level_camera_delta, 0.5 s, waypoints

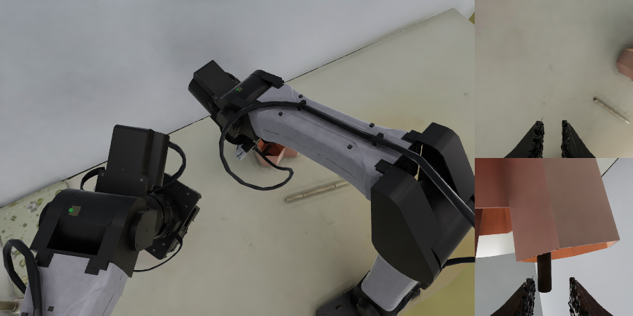R 92 557 371, 49 62 61, -67 -19 72, 26. L -83 525 141, 21 94 29, 51 -35 79, 15. Camera 700, 0 91 41, 100 0 0

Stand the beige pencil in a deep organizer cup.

R496474464490506511499 L500500500500500502499
